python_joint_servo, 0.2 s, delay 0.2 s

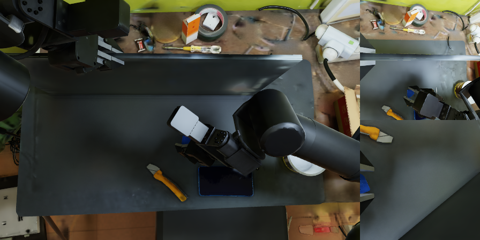R joints -35 -4 64 -102 -75 74 -48, 278 176 89, 24 44 -86, 86 -51 -2, 32. L joints 94 90 105 -123 29 28 -74, 384 311 347, 12 -44 -89, -99 0 -14, 10. Camera 145 202 867, 23 -2 -97, 0 -100 2
right.servo_j([-0.614, -0.072, 1.115, -1.780, -1.311, 1.290, -0.844])
right.gripper.move(0.032)
left.servo_j([1.636, 1.570, 1.830, -2.140, 0.511, 0.494, -1.288])
left.gripper.move(0.010)

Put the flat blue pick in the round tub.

right.servo_j([-0.552, -0.232, 0.942, -1.895, -1.885, 1.433, -1.368])
right.gripper.move(0.026)
left.gripper.move(0.000)
